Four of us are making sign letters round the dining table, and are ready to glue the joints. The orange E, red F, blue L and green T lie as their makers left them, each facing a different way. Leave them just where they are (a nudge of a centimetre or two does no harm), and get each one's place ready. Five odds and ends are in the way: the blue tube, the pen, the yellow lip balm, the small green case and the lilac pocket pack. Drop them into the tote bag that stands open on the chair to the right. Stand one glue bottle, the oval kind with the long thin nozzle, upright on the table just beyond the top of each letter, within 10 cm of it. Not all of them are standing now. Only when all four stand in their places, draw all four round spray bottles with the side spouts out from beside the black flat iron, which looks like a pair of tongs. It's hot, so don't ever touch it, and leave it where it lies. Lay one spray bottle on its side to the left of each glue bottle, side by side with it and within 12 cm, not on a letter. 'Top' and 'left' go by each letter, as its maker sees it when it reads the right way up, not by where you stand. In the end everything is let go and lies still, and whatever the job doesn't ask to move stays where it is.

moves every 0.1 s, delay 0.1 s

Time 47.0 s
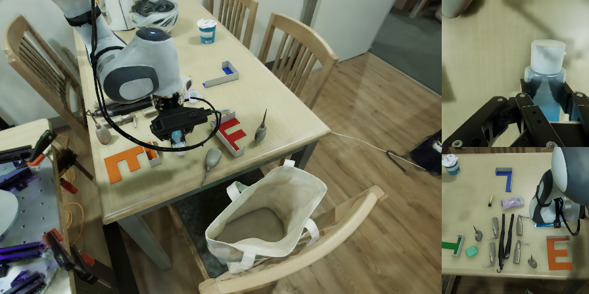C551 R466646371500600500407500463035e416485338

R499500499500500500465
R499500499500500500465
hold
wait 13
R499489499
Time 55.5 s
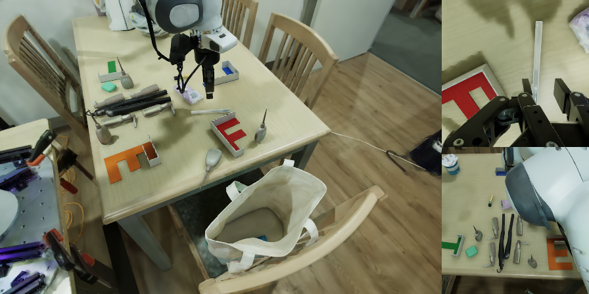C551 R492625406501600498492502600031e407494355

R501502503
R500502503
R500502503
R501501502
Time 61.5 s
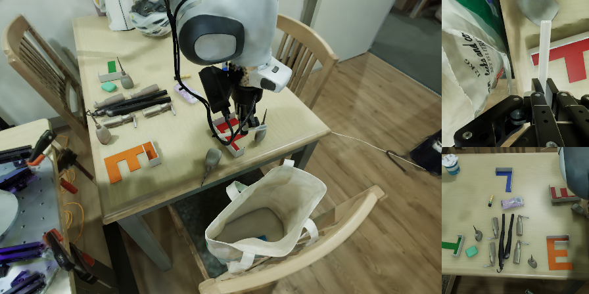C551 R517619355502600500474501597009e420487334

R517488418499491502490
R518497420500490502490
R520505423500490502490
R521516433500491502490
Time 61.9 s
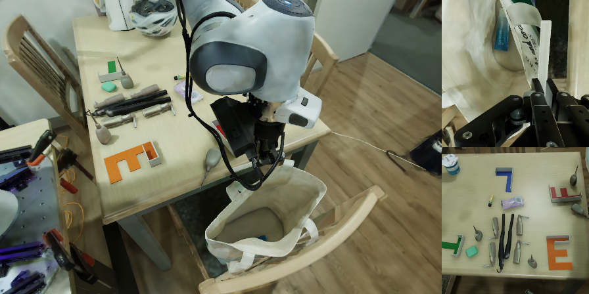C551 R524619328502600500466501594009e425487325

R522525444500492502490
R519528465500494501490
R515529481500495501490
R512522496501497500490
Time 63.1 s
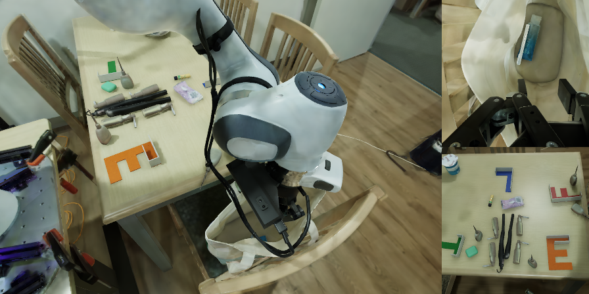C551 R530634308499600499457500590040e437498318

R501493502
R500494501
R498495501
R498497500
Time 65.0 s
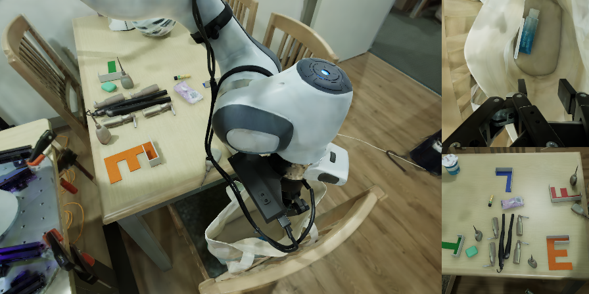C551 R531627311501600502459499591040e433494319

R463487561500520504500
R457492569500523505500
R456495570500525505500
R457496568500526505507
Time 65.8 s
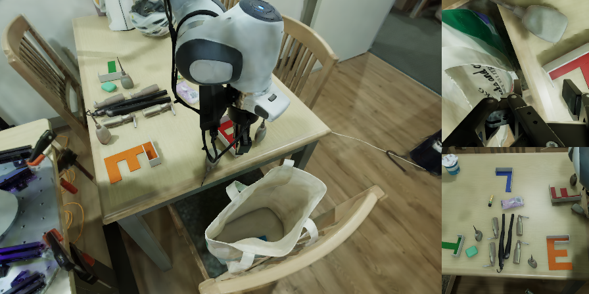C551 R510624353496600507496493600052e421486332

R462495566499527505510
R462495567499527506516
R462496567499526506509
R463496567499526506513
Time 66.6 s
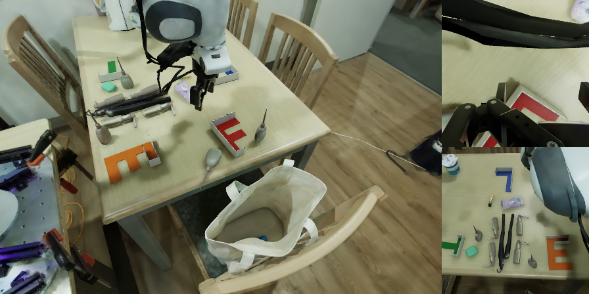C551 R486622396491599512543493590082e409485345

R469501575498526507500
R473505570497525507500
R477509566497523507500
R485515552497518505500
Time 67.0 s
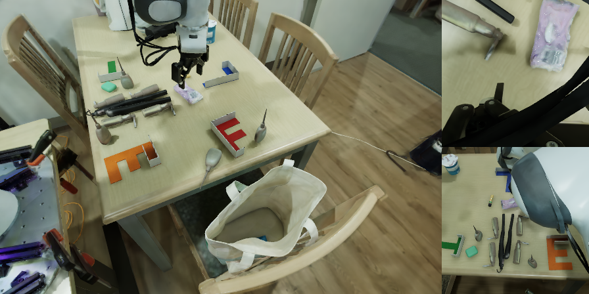C551 R474619417488598516563495578083e404486350

R491519540497514504500
R498523525497510503500
R502524516497507503500
R505519510497505502500
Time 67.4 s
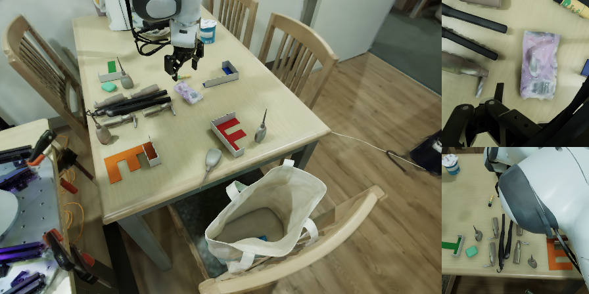C551 R469622427487598517571497570083e402490355

R506514509497504501500
R506510508498504501500
R505507508498503501500
R505507508498503501500
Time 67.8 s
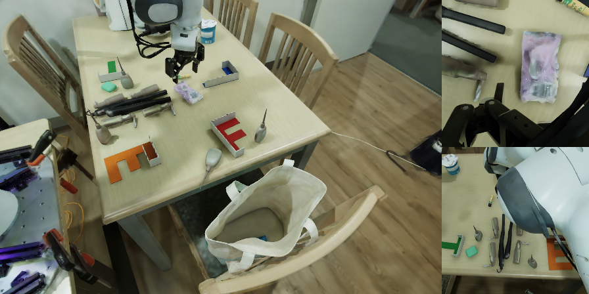C551 R470624428487598516572498570083e403492356

R505507507498503501500
R504507506498503501500
R504505504
R503502502
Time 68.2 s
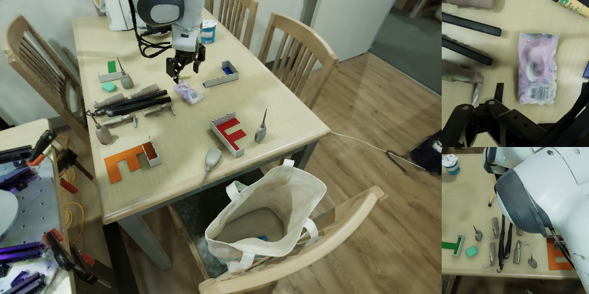C551 R470626430486598515574500568083e404494357

R503500500
R502498499
R500497498
R499498498
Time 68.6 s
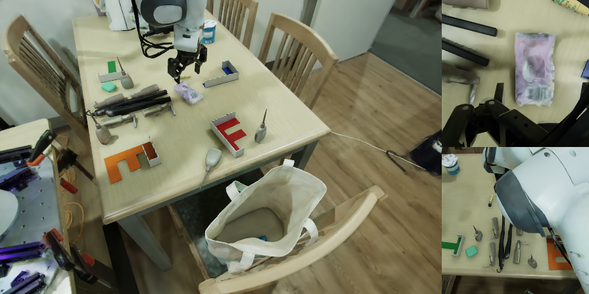C551 R471626430486598515574500567083e404496358

R498499498
R498499498
R498499498
R498499498
R498499498
R498499498
R499499498
R499499498
R499499497
R499499498
R499499498
R499498499
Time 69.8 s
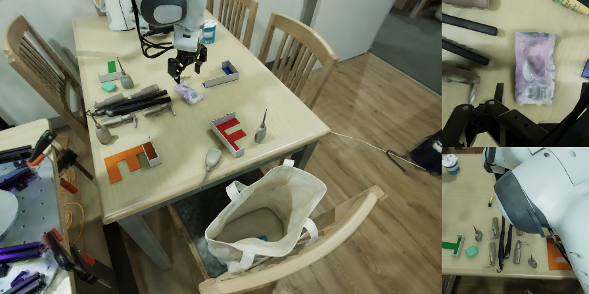C551 R471626430486598515574500567083e404496358

R499498499
R499498500
hold
hold
hold
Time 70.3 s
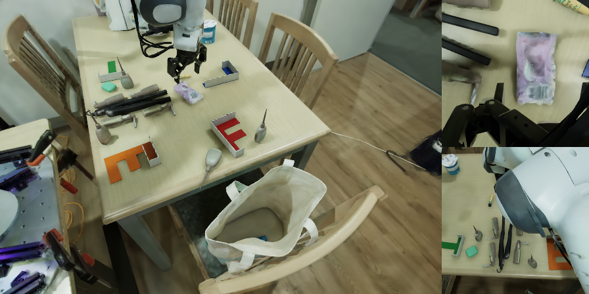C551 R471626430486598515574500567083e404495358

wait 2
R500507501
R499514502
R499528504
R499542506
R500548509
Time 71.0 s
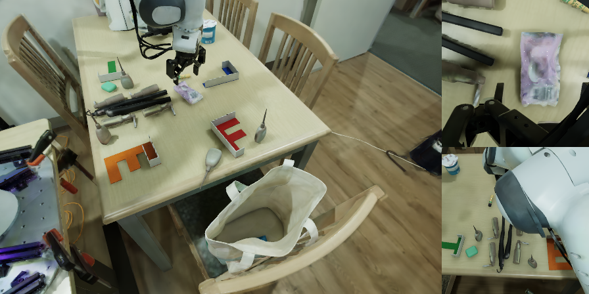C551 R469628429485598514574502567083e404496358

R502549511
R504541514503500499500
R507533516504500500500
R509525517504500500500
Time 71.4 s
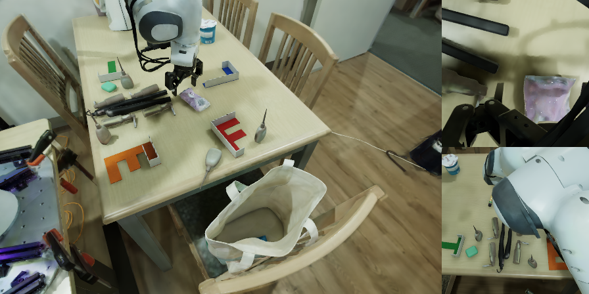C551 R466640428486598511574503568083e405501362

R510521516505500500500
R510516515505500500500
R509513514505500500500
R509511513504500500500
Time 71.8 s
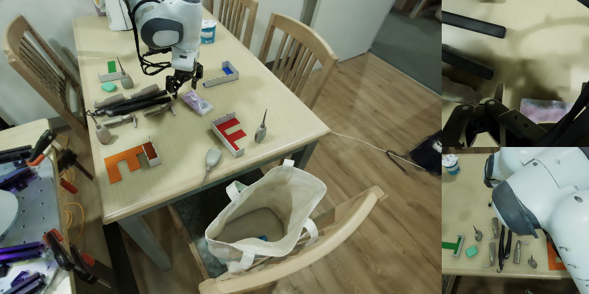C551 R467643429486598511574503567083e406504363

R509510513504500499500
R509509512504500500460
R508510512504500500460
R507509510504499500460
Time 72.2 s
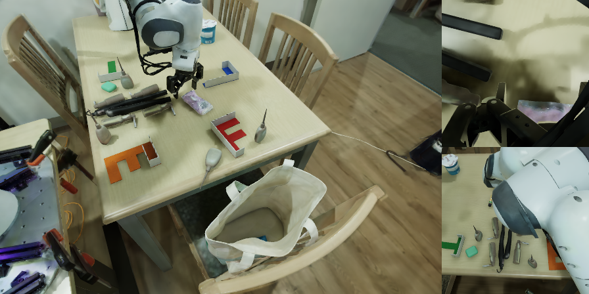C551 R467643430486598512574502567075e406505363

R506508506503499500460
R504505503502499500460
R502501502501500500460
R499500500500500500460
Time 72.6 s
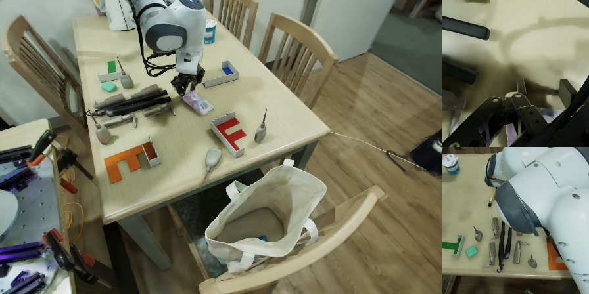C551 R469645432486598516574500567037e408507363

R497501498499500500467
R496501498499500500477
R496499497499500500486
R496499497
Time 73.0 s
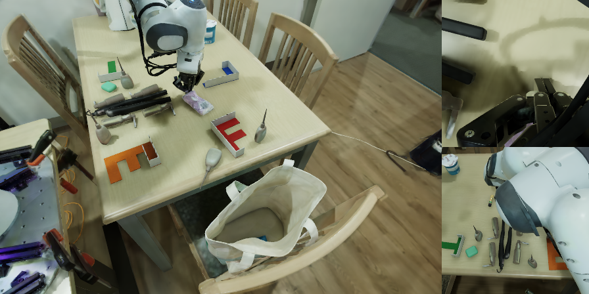C551 R470645433486598516574500567002e408508363

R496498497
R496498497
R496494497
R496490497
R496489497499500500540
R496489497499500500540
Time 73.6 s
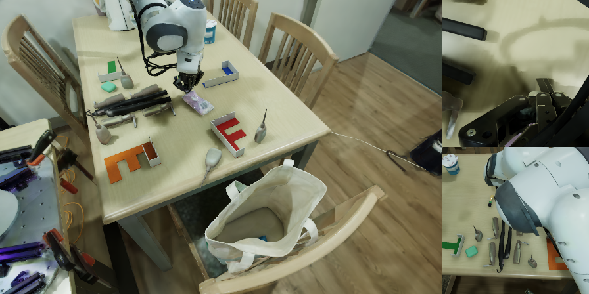C551 R470645433486598516574500567002e408507363

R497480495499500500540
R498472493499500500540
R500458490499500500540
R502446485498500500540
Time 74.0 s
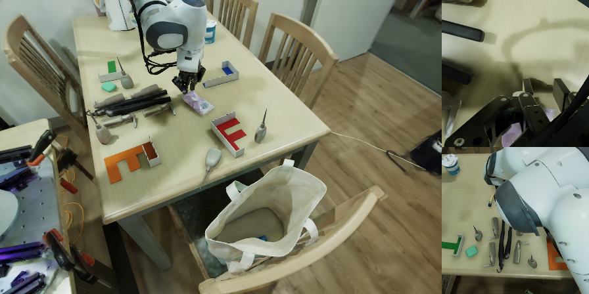C551 R471642434487598517574498567038e408506362

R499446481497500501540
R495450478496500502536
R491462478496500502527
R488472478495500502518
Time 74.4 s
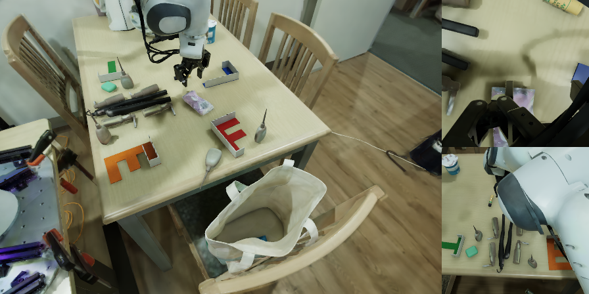C551 R475630434488597519574496568074e407500360

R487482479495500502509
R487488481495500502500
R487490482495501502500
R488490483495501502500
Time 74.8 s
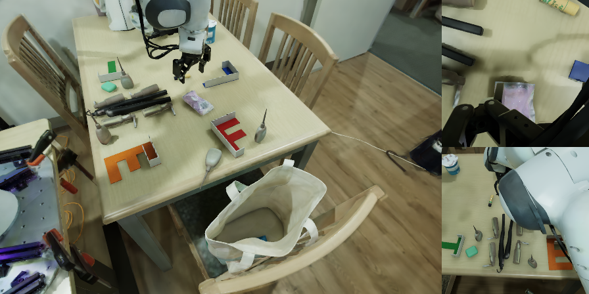C551 R475628433487597519573496568084e406498358

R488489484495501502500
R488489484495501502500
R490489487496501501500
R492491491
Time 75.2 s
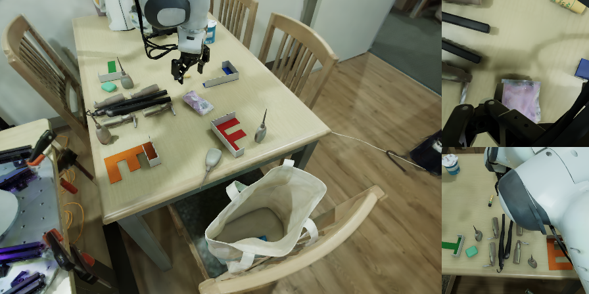C551 R473627431486598516573499568084e406497358

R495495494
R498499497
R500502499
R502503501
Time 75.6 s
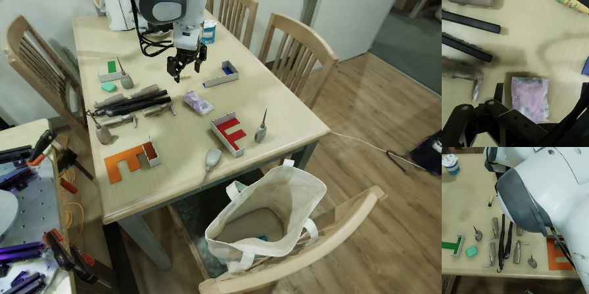C551 R471624428486598515574500568084e404494357

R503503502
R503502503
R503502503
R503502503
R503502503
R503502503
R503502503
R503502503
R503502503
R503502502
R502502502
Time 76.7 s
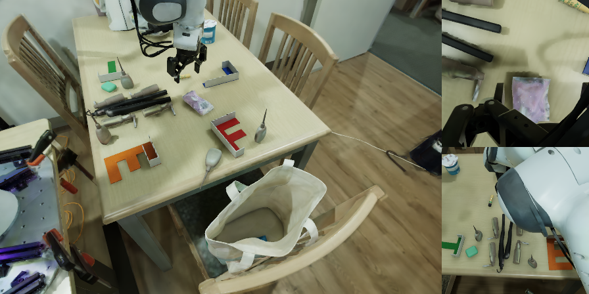C551 R471625428486598515574500568084e404494357

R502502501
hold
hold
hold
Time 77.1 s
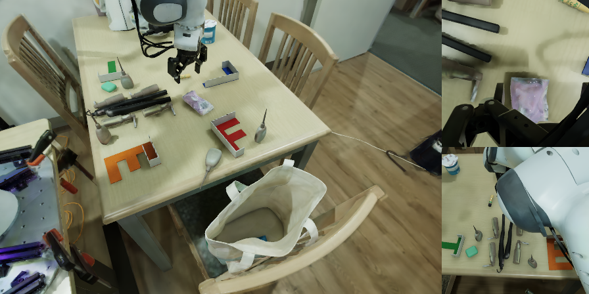C551 R471625429486598514574500568084e404495357

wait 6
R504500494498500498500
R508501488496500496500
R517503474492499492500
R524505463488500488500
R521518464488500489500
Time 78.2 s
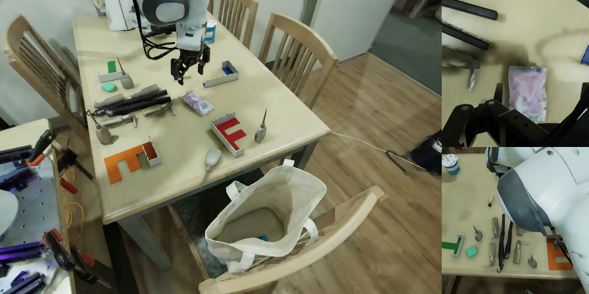C551 R477625424492599509573500568084e404495358

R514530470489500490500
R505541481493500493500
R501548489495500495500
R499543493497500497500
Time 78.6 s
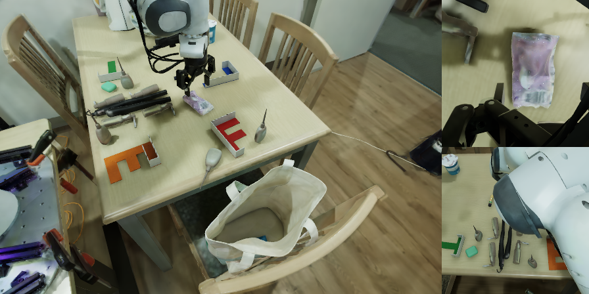C551 R481635417499600501573500569084e404499360

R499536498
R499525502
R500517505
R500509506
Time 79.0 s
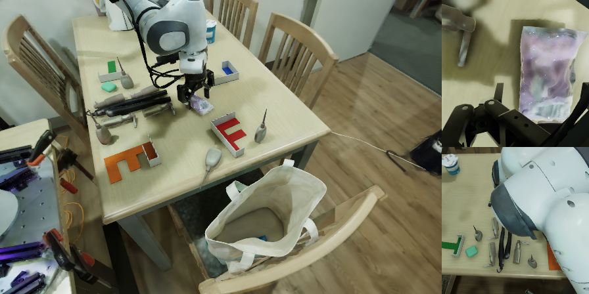C551 R480644415500600498572501569084e405504363

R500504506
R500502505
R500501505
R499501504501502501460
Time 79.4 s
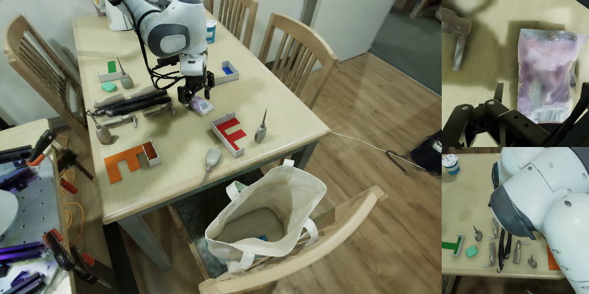C551 R480645415501600499572501569084e405506364

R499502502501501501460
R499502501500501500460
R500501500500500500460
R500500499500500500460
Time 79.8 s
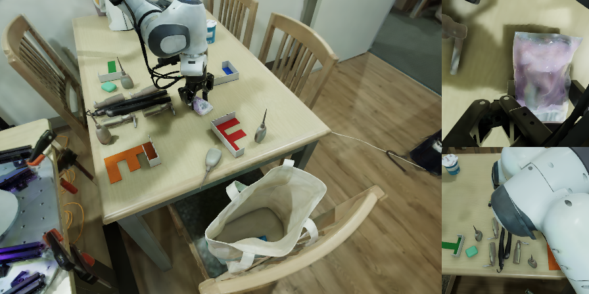C551 R481645416500600500573500568058e405506364

R498502497499500501460
R498502497499500501460
R498502497499500501460
R498502497
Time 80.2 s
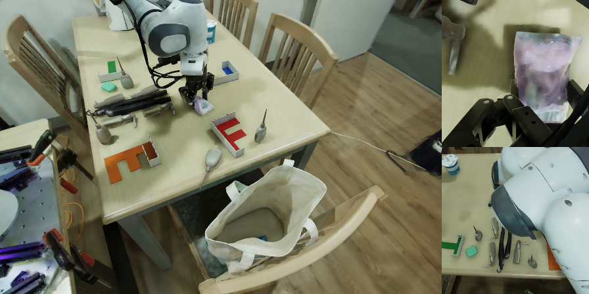C551 R481645417500600500573500568055e406506364

R498502497
R498502497
R498502497
R498502497
R498492497
R498481497
R502468488499497501490
R507455479500494500490
R517448459500486500490
R522447441500479500490
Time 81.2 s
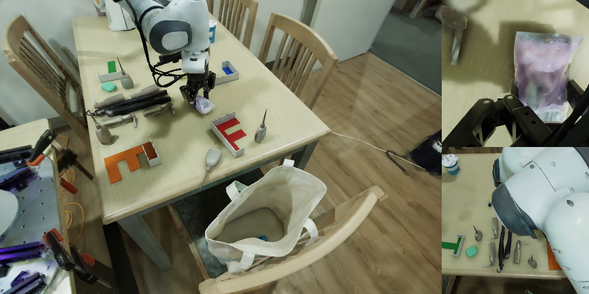C551 R483642414501600499572500569055e406504362

R525452427500475501490
R526458420500473502490
R525465419501472501490
R524469421501471501490
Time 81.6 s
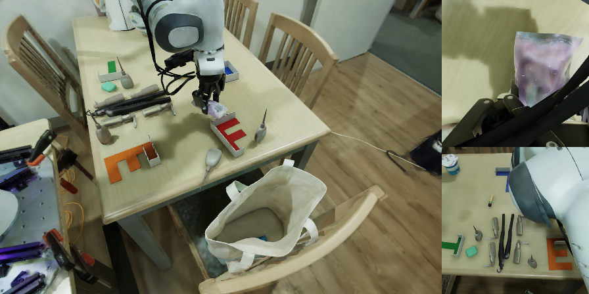C551 R494632395500600499556501583055e410495353

R523473424501470501490
R524475427502470500490
R525477429502470500490
R526478429502469499490
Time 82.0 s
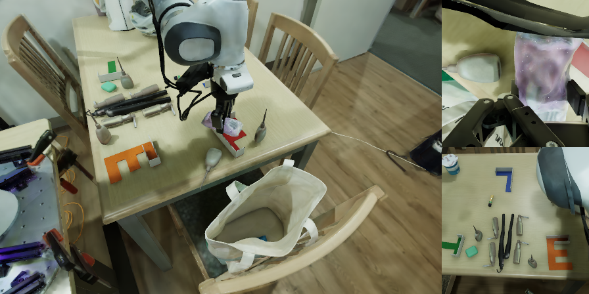C551 R504629370499600498533502594055e417490343

R528479429502469499490
R528481430502469499490
R529483430502470498490
R530484431501470498490
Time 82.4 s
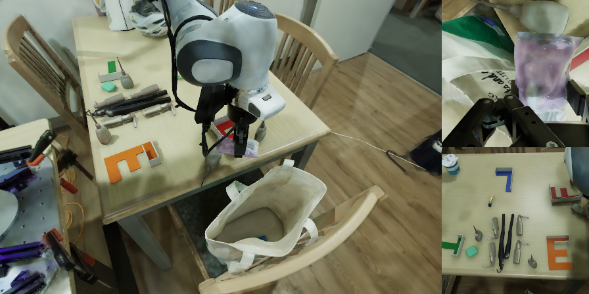C551 R514627346498600499507501600055e423488332

R533487432501469498490
R536490433501469498490
R537495438501471498490
R536501441500473499490
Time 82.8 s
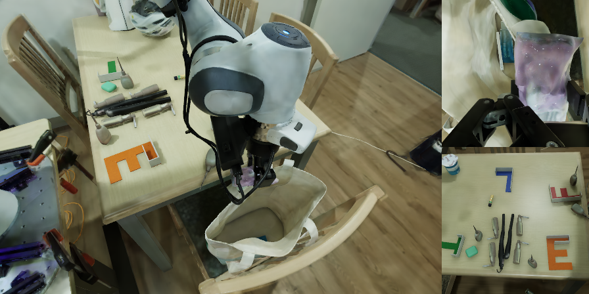C551 R522626324499600500480500598055e429489322

R529509457500478499490
R523515472500483500490
R516516489499488499490
R512514499499491499490
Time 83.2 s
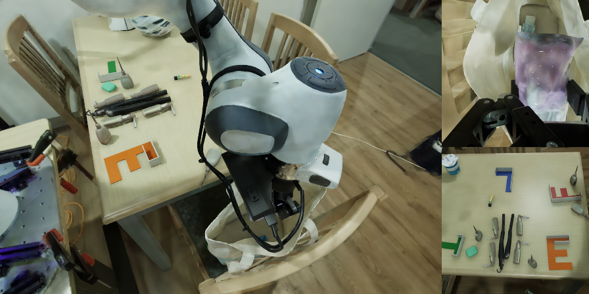C551 R528629308499600501464499593055e434493314

R510506504499493499531
R510499504499494498531
R511494502499495497531
R510491500499495497524
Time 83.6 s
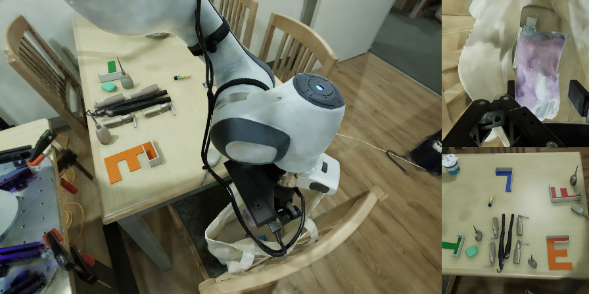C551 R528634309497600500461499592066e437496314

R509491500499496497515
R509492500499496497506
R507493499499496498500
R505494499499497498500
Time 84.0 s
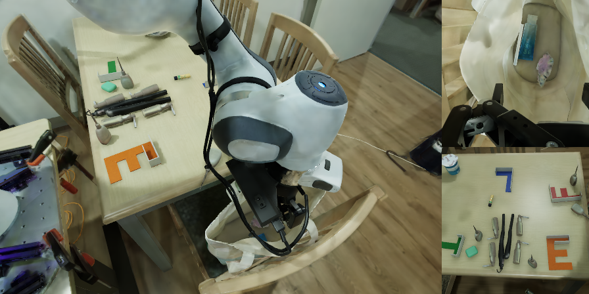C551 R530633309499600500459499591086e437496314

R502496499
R500497499
R499498499
R498498499
